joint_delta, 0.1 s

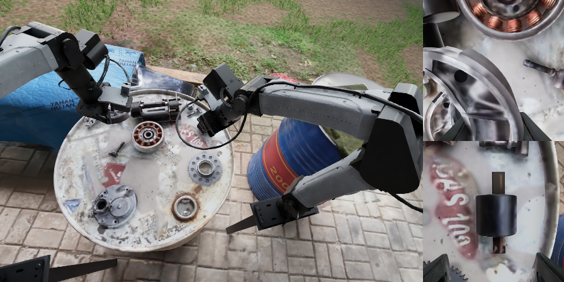R joints 32 88 58 -38 3 8, 297 -205 93, 35 15 -92, 39 -92 -1, 63. L joints -33 135 127 -80 10 71, 377 104 97, -5 -16 -99, -97 24 1, 36. Camera -30 -51 613, 44 -23 -87, -25 -96 12

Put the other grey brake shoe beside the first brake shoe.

R504552493565523544501 L504497416581506512464
